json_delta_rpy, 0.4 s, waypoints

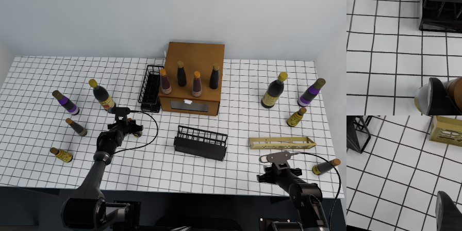R 205 -252 178, 49 14 -86, 26 -97 -1, 24. L 360 314 157, 63 1 -78, 2 -100 0, 24. Camera -6 2 1029, 42 13 -90, 11 -99 -10

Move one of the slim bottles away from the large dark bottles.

{"right": {"position": {"x": 0.0, "y": -0.1, "z": 0.0}}, "left": {"position": {"x": 3.4, "y": 1.2, "z": -15.4}, "rotation": {"roll": 0.0, "pitch": 0.1, "yaw": 0.2}, "grip": 0.00}}
